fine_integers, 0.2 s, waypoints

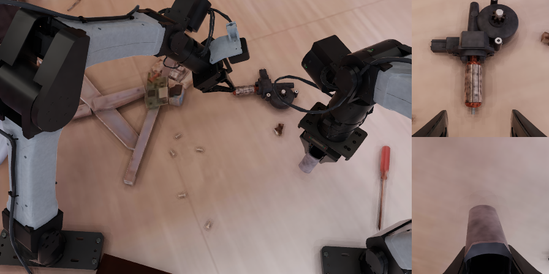R 192 -193 104, -5 5 -100, -61 -79 -1, 29. L 384 -20 75, 12 -67 -74, -99 -17 -1, 50. Camera -115 6 709, 48 2 -88, 6 -100 0
19230,-19314,10382,-29390,10067,924,2883,38448,-1976,7505,19547,-16582,7713,5016

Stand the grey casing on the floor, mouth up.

19051,-20511,8916,-29577,10770,171,0,38625,-2292,6276,19789,-16525,7404,5004
